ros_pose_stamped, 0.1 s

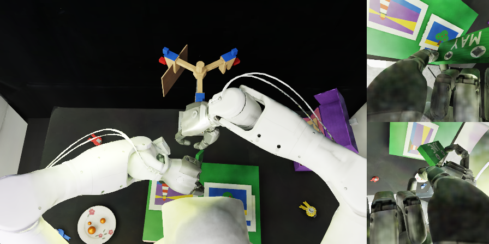R 420 32 338, -11 2 -99, -44 -90 3, 12, tips -43 -87 194, -40 -103 193, -22 -77 99, -1 -79 92, 17 -86 81. L 333 22 246, 30 -34 -89, -35 -91 23, 8, tips -40 90 191, -40 105 192, -20 76 100, 0 78 94, 19 84 83. Camera 49 44 1232, 45 1 -90, 2 -100 -1
right_pose: {position: {x: 0.4199, y: 0.0317, z: 0.3379}, orientation: {x: 0.973, y: -0.224, z: -0.057, w: 0.005}}
right_gripper: {position: 0.0123}
right_thumb: {thumb_x: -0.0430, thumb_y: -0.0872, thumb_z: 0.1939}
right_index: {index_x: -0.0396, index_y: -0.1031, index_z: 0.1934}
right_middle: {middle_x: -0.0216, middle_y: -0.0770, middle_z: 0.0995}
right_ring: {ring_x: -0.0013, ring_y: -0.0793, ring_z: 0.0920}
right_little: {little_x: 0.0166, little_y: -0.0856, little_z: 0.0806}
left_pose: {position: {x: 0.3332, y: 0.0220, z: 0.2460}, orientation: {x: 0.961, y: -0.153, z: 0.180, w: 0.146}}
left_gripper: {position: 0.0083}
left_thumb: {thumb_x: -0.0397, thumb_y: 0.0898, thumb_z: 0.1907}
left_index: {index_x: -0.0399, index_y: 0.1053, index_z: 0.1916}
left_middle: {middle_x: -0.0203, middle_y: 0.0759, middle_z: 0.0999}
left_ring: {ring_x: -0.0001, ring_y: 0.0775, ring_z: 0.0939}
left_little: {little_x: 0.0188, little_y: 0.0844, little_z: 0.0830}

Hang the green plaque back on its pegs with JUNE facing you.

right_pose: {position: {x: 0.4252, y: 0.0161, z: 0.3429}, orientation: {x: 0.973, y: -0.223, z: -0.009, w: 0.055}}
right_gripper: {position: 0.0140}
right_thumb: {thumb_x: -0.0426, thumb_y: -0.0880, thumb_z: 0.1934}
right_index: {index_x: -0.0395, index_y: -0.1031, index_z: 0.1934}
left_pose: {position: {x: 0.3335, y: 0.0220, z: 0.2461}, orientation: {x: 0.961, y: -0.152, z: 0.180, w: 0.146}}
left_gripper: {position: 0.0000}
left_thumb: {thumb_x: -0.0397, thumb_y: 0.0897, thumb_z: 0.1907}
left_middle: {middle_x: -0.0204, middle_y: 0.0760, middle_z: 0.0999}
